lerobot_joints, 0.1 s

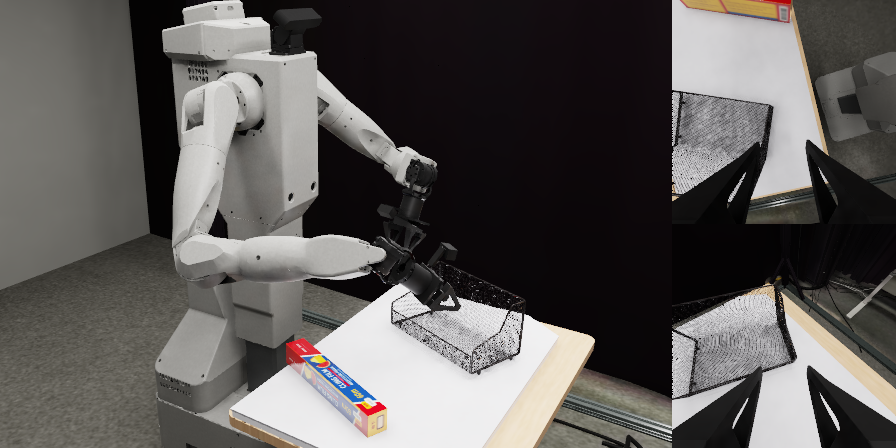R joints -21 -38 18 89 -15 -39 45, 689 -250 196, 53 57 -62, 73 -68 0, 54. L joints 42 33 -58 -108 -15 42 82, 463 -39 202, -10 -41 -91, -95 30 -3, 54. Torso joints -380. Base. Camera 1138 -1540 871, -47 81 -34, 87 50 0
{"right_j1.pos": -21.1, "right_j2.pos": -38.1, "right_j3.pos": 17.6, "right_j4.pos": 88.9, "right_j5.pos": -15.0, "right_j6.pos": -39.3, "right_j7.pos": 45.2, "right_grip.pos": 60, "left_j1.pos": 42.1, "left_j2.pos": 32.6, "left_j3.pos": -57.6, "left_j4.pos": -107.9, "left_j5.pos": -15.0, "left_j6.pos": 42.5, "left_j7.pos": 81.9, "left_grip.pos": 60, "t1.pos": -380.0, "forward.pos": 0.0, "left.pos": 0.0, "turn_left.pos": 0.0}

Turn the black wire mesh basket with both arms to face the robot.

{"right_j1.pos": -21.1, "right_j2.pos": -38.1, "right_j3.pos": 17.6, "right_j4.pos": 88.9, "right_j5.pos": -15.0, "right_j6.pos": -39.3, "right_j7.pos": 45.2, "right_grip.pos": 59, "left_j1.pos": 42.1, "left_j2.pos": 32.6, "left_j3.pos": -57.6, "left_j4.pos": -107.9, "left_j5.pos": -15.0, "left_j6.pos": 42.5, "left_j7.pos": 81.9, "left_grip.pos": 60, "t1.pos": -380.0, "forward.pos": 8.1, "left.pos": 5.2, "turn_left.pos": 0.0}
